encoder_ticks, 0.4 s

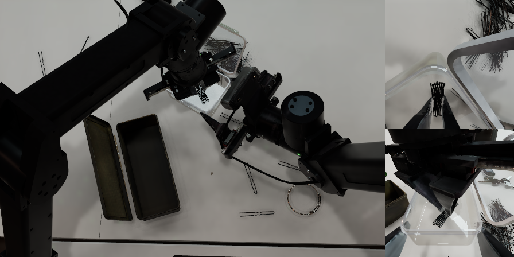R joints 37 102 32 52 -18 -8, 315 1 82, 52 80 -31, 84 -55 0, 78. L joints -36 118 97 -59 3 -61, 341 37 70, 6 -15 -99, 42 -90 16, 12. Camera 4 -1 844, 32 6 -95, 3 -100 -5
2466,3205,2417,2642,1842,1959,78,1636,3390,3153,1374,2082,1354,12

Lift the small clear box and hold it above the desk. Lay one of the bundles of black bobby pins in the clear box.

2465,3208,2412,2615,1872,1956,50,1637,3390,3152,1375,2077,1353,0
